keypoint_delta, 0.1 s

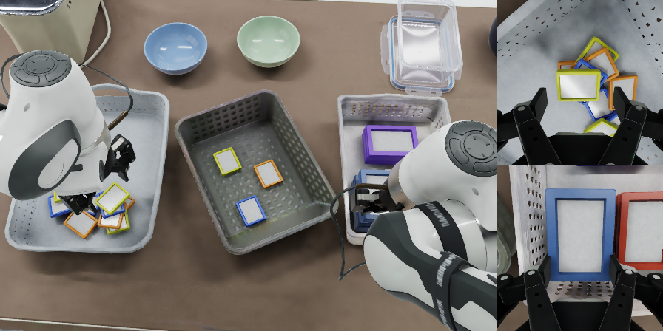R 228 798 349, -4 97 22, 100 5 -2, 66. L -258 799 385, -2 100 0, -61 -2 -79, 75. Camera 858, -1 88 48, 100 1 0

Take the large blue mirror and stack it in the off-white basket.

R498498501516501500485500501 L502498502496500496502501503
